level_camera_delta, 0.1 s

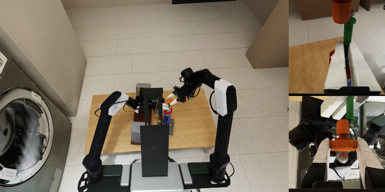R 131 817 513, -69 70 -16, 27 4 -96, 36. L 120 889 506, 97 1 -25, -25 0 -97, 9. Camera 1439, -2 83 56, 100 3 0

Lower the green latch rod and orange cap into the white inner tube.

R501500494499500500464 L500499502500499500491
